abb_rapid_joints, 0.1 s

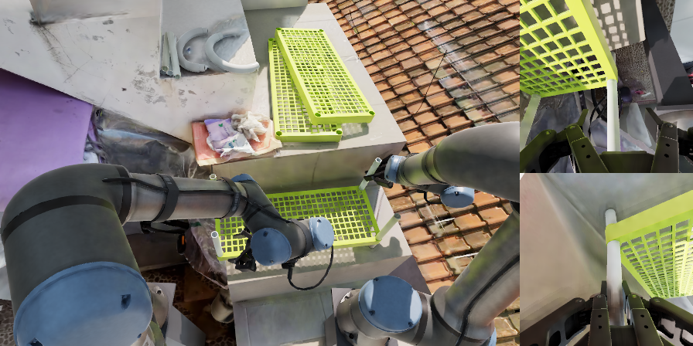R joints -108 -110 -128 -33 137 91, 448 -388 150, 21 69 -69, -94 33 4, 19. L joints -146 -101 -124 -81 120 32, 167 57 164, 13 70 -70, -99 16 -2, 70. Camera -153 -29 1019, 57 2 -82, 3 -100 0
T_ROB_R: MoveAbsJ [-107.6,-109.7,-127.8,-33.0,136.5,91.2], vmax, fine, tool0;
T_ROB_R: g_MoveTo 19.1;
T_ROB_L: MoveAbsJ [-146.1,-100.7,-123.7,-81.5,119.6,31.7], vmax, fine, tool0;
T_ROB_L: g_MoveTo 69.7;

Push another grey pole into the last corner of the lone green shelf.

T_ROB_R: MoveAbsJ [-107.6,-110.0,-126.8,-34.7,136.6,91.2], vmax, fine, tool0;
T_ROB_R: g_MoveTo 0.0;
T_ROB_L: g_MoveTo 70.1;
